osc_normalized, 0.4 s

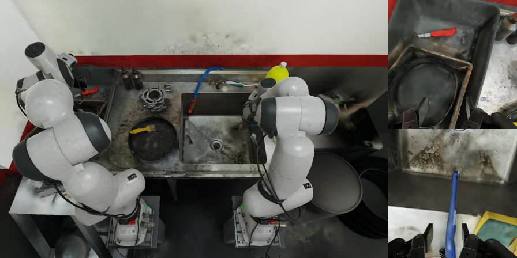R 494 -402 365, 2 -21 -98, 99 11 0, 46. L 515 571 608, 25 7 -97, 26 -97 0, 61. Camera -185 11 1518, 47 -1 -88, 0 -100 1

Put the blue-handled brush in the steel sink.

[0.012, -0.018, -0.057, 0.001, 0.003, -0.027, -0.02, 0.001, -0.004, -0.002, 0.000, 0.000, 0.000, -0.35]
